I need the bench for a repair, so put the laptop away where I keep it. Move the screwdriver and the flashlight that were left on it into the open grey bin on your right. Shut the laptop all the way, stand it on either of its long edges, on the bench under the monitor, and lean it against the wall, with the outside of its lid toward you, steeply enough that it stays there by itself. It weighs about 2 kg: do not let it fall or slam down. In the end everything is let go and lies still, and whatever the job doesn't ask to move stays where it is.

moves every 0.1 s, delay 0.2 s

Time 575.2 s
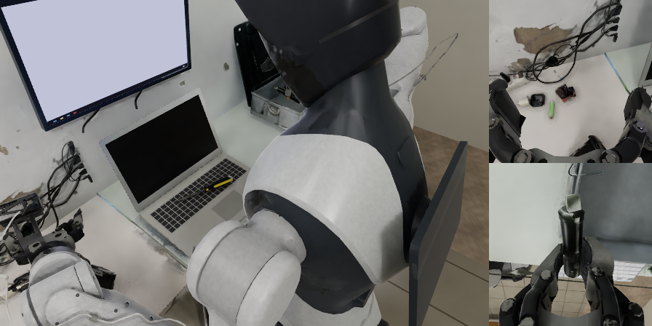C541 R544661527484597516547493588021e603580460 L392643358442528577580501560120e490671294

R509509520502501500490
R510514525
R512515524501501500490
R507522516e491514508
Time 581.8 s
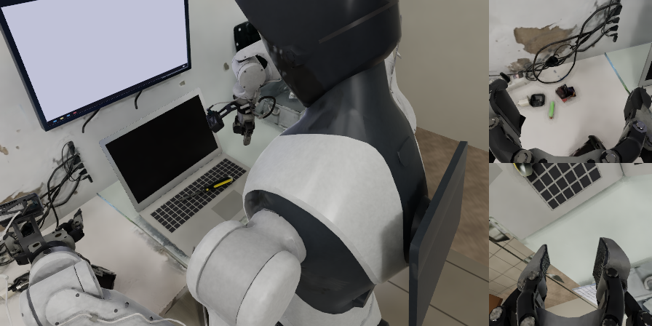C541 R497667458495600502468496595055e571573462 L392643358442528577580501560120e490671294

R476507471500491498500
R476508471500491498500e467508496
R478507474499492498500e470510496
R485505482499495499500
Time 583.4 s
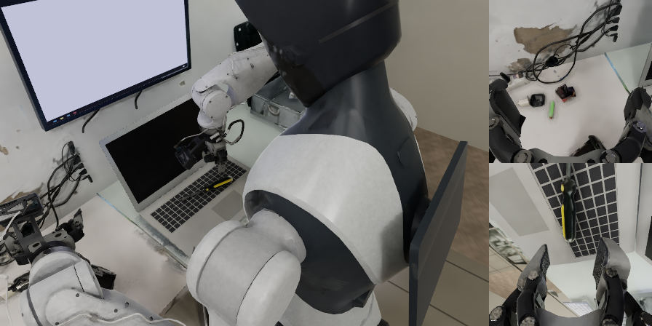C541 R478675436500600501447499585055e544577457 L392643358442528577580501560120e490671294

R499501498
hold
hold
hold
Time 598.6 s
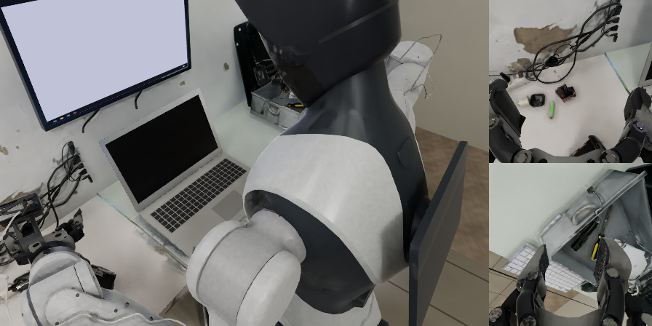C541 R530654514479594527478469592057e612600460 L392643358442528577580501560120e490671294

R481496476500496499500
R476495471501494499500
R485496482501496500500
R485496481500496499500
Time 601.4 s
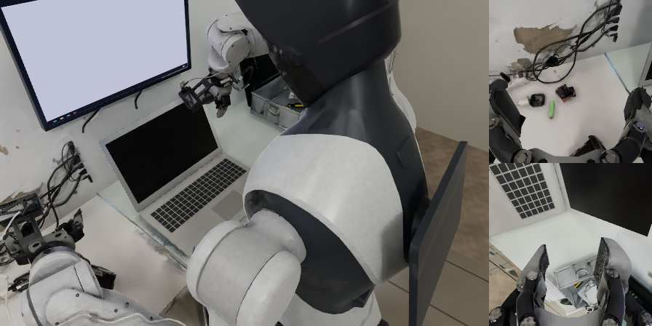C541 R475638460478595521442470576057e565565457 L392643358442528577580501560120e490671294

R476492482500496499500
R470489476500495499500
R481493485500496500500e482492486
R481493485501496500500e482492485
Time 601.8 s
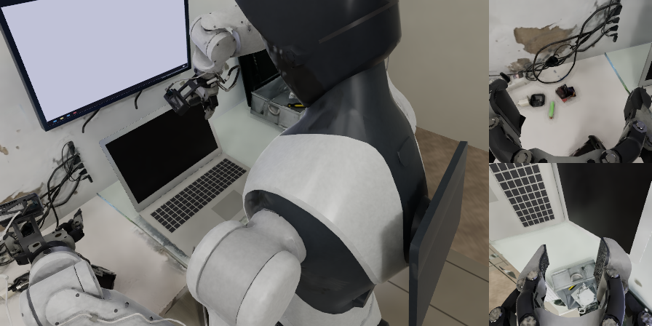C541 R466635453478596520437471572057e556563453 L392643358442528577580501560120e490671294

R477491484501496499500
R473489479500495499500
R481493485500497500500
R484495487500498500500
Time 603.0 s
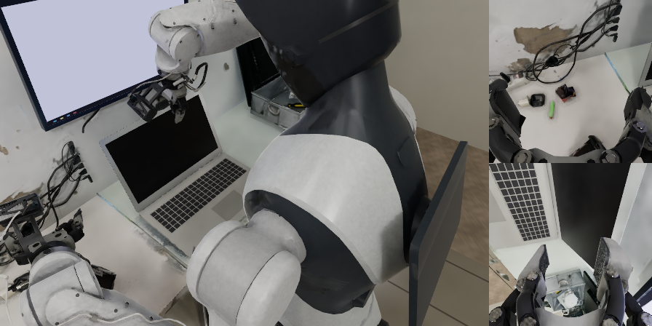C541 R448628439478596518428472564057e538559439 L392643358442528577580501560120e490671294

R494498494e495494488
R495497498
R497498499
hold
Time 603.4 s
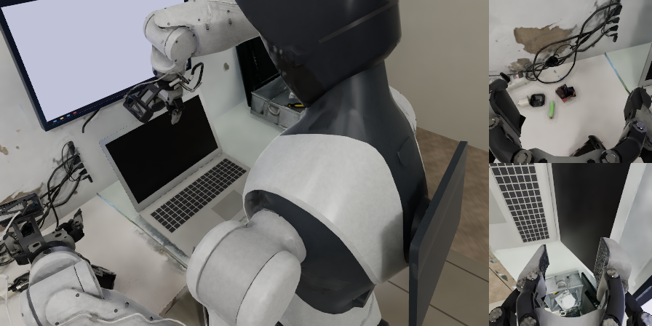C541 R445627437478596518427472562057e536558436 L392643358442528577580501560120e490671294

hold
hold
R491502503
R482505507
R474510510
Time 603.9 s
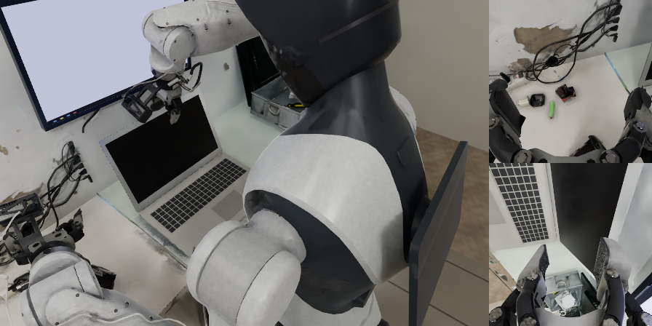C541 R444627437478596518427472562057e535559435 L392643358442528577580501560120e490671294

R469511512
R477509509
R478510509500501499500
R473512511
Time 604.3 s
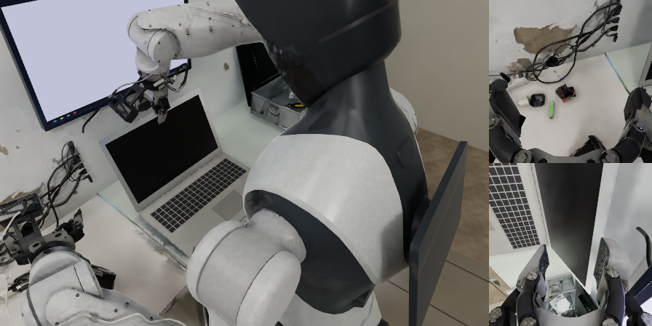C541 R434631441478596518427472562057e525566432 L392643358442528577580501560120e490671294

R479519507
R490522504
R496522503
R497522503
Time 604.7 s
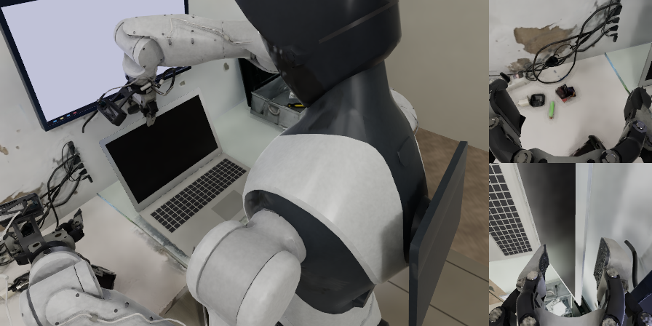C541 R426636444479596518427472562057e518574429 L392643358442528577580501560120e490671294

R507513495499500499500
R516503487
R523493482498500498500
R528491478497499496500
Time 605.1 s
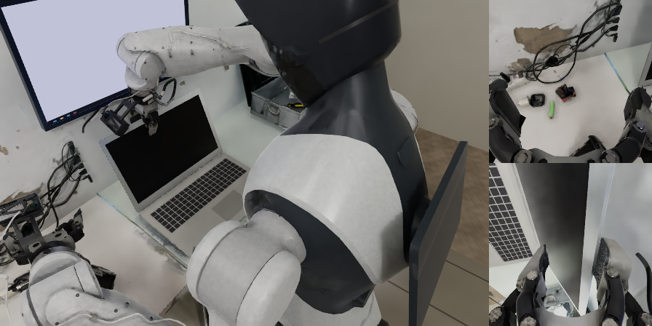C541 R427642443479596518427473562058e518575430 L392643358442528577580501560120e490671294

R522494482497499497500
R522497482497500497500
R526497478497500496500
R522498481498499497500
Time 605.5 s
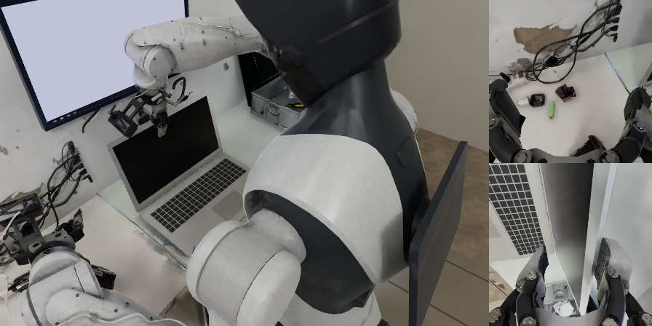C541 R437638435482597514426477563059e525567432 L392643358442528577580501560120e490671294

R523501481498499497500
R527502477497500497500
R522502481497500497500
R522504481497499496500
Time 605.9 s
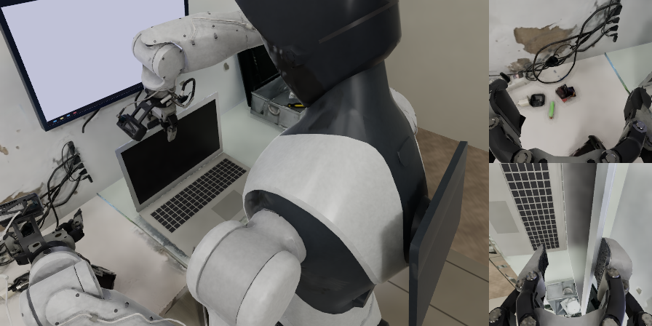C541 R446638427486598512425482564059e530562434 L392643358442528577580501560120e490671294

R526505478497500496500
R520504483497500497500
R519505484497499498500
R523507480497500497500e510491499
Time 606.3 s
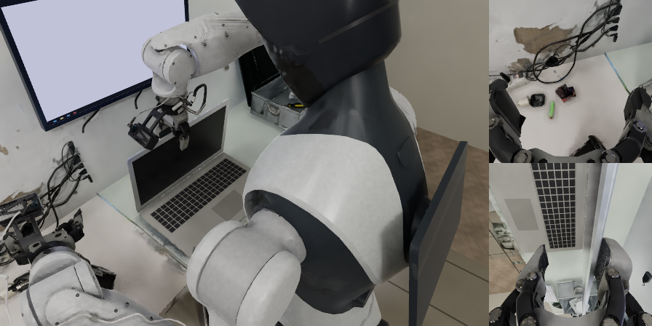C541 R455639420491599508424488564059e534559434 L392643358442528577580501560120e490671294

R518505485498500497500e507491496
R517507487498500498500
R519510485498500498500
R518509486498500497500
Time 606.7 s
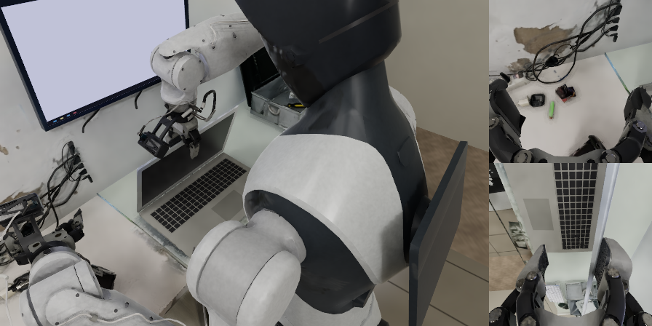C541 R461642414494600505424492565059e536557434 L392643358442528577580501560120e490671294

R507495494
R499482500
R498474504
R499472507
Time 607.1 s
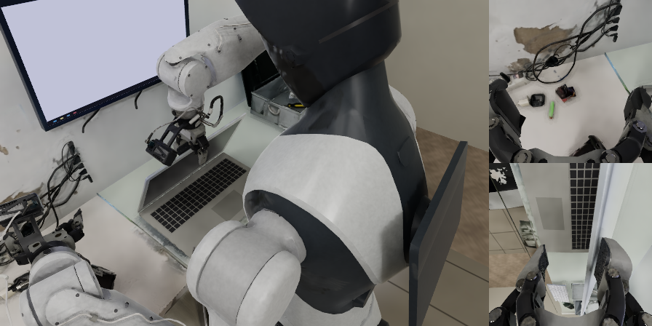C541 R466642411497600503424496565059e538555434 L392643358442528577580501560120e490671294

R499482505
R499492502e504495497
Re502496497
hold
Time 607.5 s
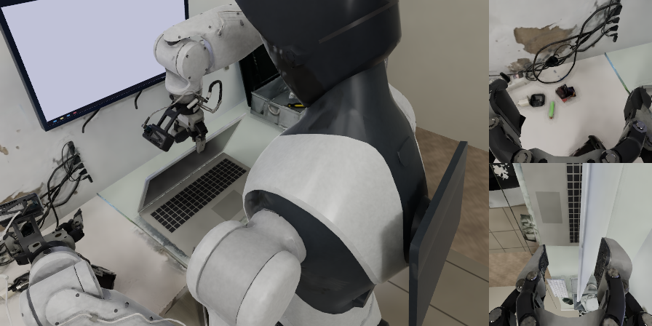C541 R466634412497600503424496565058e540554434 L392643358442528577580501560120e490671294

hold
hold
R505500505499504501491 L501501501500499495460
R510500511498509501491 L502502501499498491460
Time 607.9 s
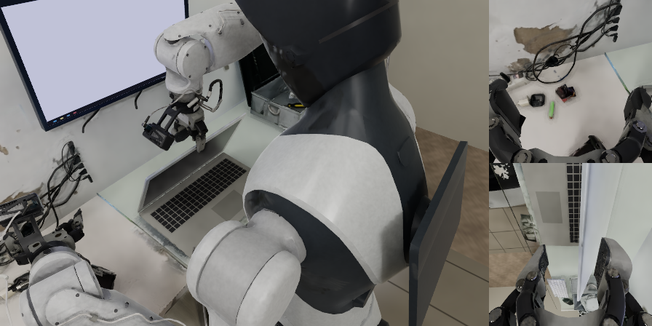C541 R466634413497600503424495565058e541553434 L392643358442528577580501560120e489671294

R516498520497515502495 L503501503499498487460
R520498524497518503500 L503501504499497484461
R522497526497519503500 L503501504499497483473e475492485
R522498525497518502500 L503501505499497483487e474490478
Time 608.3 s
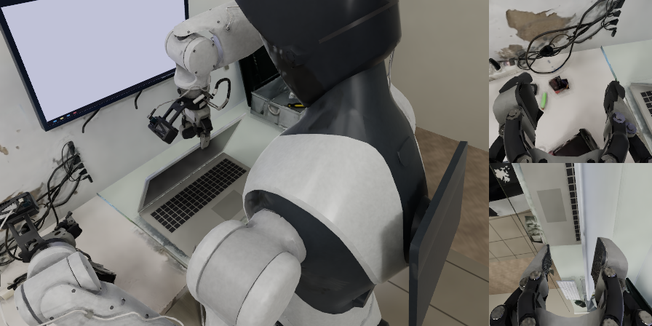C541 R471634419494600500437496578050e548552437 L393645358446541574576487563063e485670294

R521498526496518502500 L503505502497497483500
R521498526496519503500 L504504504499497483500
R521498526497519503500e533499510 L503502504500496483500e474486482
R522498524497519503500 L503502504499496483500e470478465
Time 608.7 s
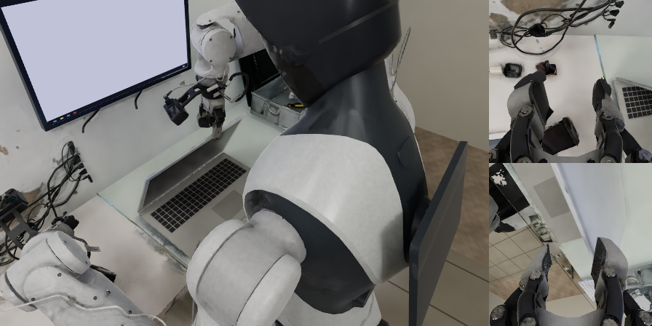C541 R480633429491600497460499592050e560551443 L395646359455554571567469567050e474666288

R522498525496519503500 L502505501497497483500
R522498525496519503500 L503506502497497482500
R521498525496519503500 L503505502498497483500e474472474
R521497524496518503500 L502505501498497483500
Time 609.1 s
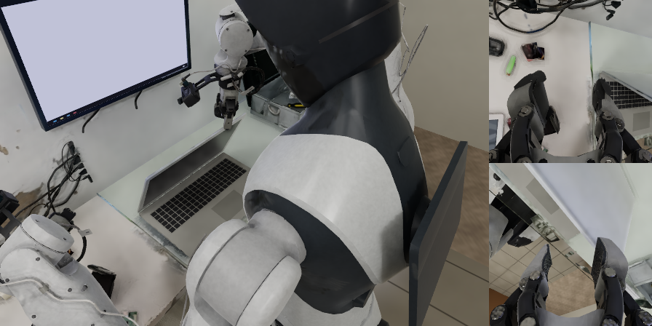C541 R488633438486599496486502599050e573552446 L397647361467565568553453571050e464658280

R521498525497519503500 L502505501497496482500
R521498525497519503500 L503504503498496482500e479473487
R521498524496519503500 L502504502498496483500
R522498524496519503500 L501505501498496483500
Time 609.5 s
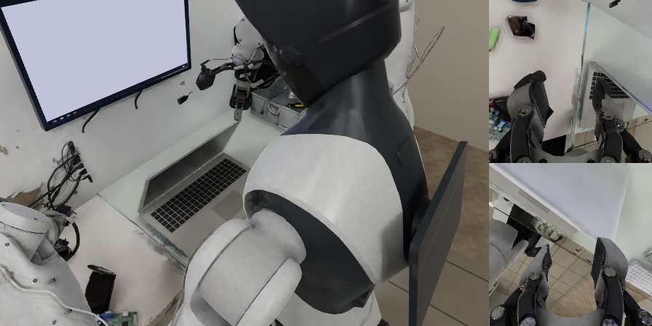C541 R496632447482598496508506599050e583555449 L399649362480572566538443573050e456649274

R521499523496518503500 L503504502498497482500e484478494
R520499523496519503500e528518506 L502504501498496482500e485477494
R517501522496519503500e524518506 L501505502498496483500
R514503519496518503500 L502505503498496483500
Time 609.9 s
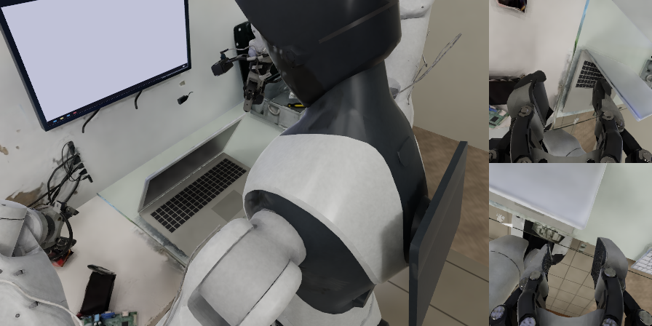C541 R505632458477597497538512592050e596560450 L401651363499577564516437576050e449640272

R511505517495517502500 L505506507498496482500
R508507516492517502500 L506508509498496482500
R505510515490516503500 L510511513500493483500
R503512513488515503500 L511513516501490485500
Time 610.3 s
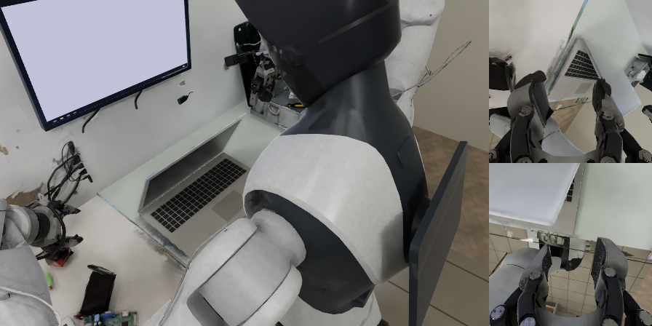C541 R509634464474596496556518581050e602565452 L403653366513577563498437578050e445635272

R500514510487515503500 L515517521501489486500
R497516509487515502500 L515524521499485485500e491455478
R496517508488514502500 L519529525499483483500e495472489
R496518508488513502500e501520510 L521532527498482482500e497490497
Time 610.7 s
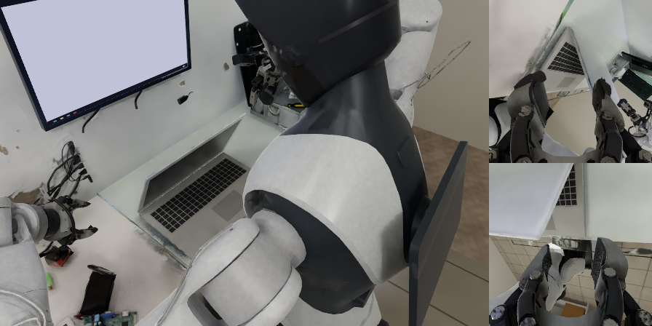C541 R510638469468594487570533563050e605572455 L407656373521571567479436574050e442629270

R497513505492509501500 L517526519498487487500
R496512504492509501500 L518523519499491489500
R495512505490511502500 L519519524501490488500e501513508
R497512505492509502500 L515514519501493491500e499506505
